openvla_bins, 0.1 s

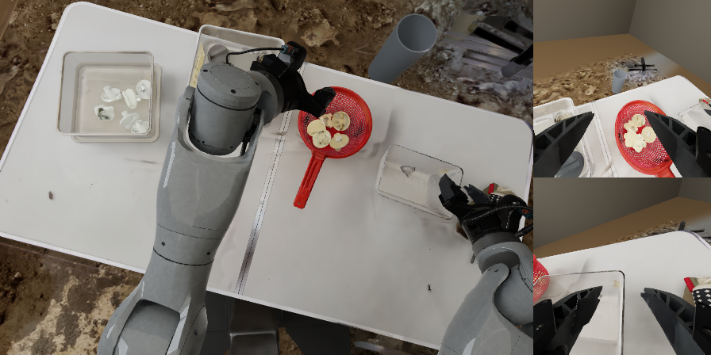R 420 17 669, 5 -68 73, 92 31 23, 63. L 84 -187 577, 56 -40 72, 75 61 -25, 78. Camera 718, 5 -13 -99

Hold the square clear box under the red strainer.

130 130 118 129 129 128 255 128 128 128 128 128 128 254
